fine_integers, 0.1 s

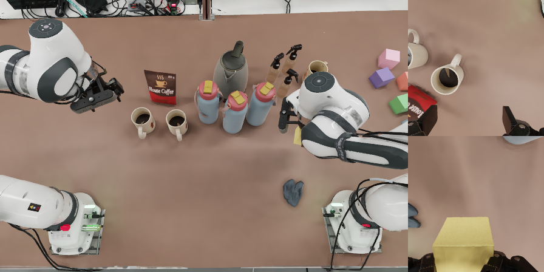R 251 -356 146, -5 -24 -97, 97 -25 1, 54. L 332 358 263, 1 0 -100, -39 92 0, 85. Camera -89 8 1036, 36 2 -93, -1 -100 -2
25061,-35606,14591,23508,18126,-2791,5419,33165,35836,26321,-6309,30706,58,8506

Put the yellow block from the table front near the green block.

27952,-39937,13128,23995,17562,-3146,1383,33172,35837,26311,-6315,30701,60,8598
